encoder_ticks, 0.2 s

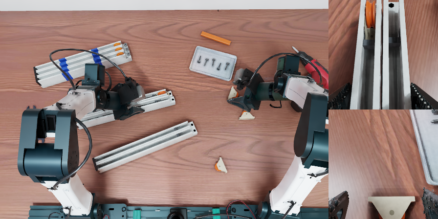R joints -9 118 66 -27 -51 -72, 395 -190 36, 26 74 -62, 93 -36 -3, 71. L joints -2 110 57 -21 44 67, 357 130 39, 19 -69 -70, -97 -26 0, 48. Camera 21 10 900, 34 4 -94, 1 -100 -4
1946,3387,2801,1743,1468,1223,71,2021,3298,2694,1811,2550,2810,48

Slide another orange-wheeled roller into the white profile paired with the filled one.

1943,3390,2794,1766,1471,1225,72,2021,3298,2693,1812,2550,2810,4
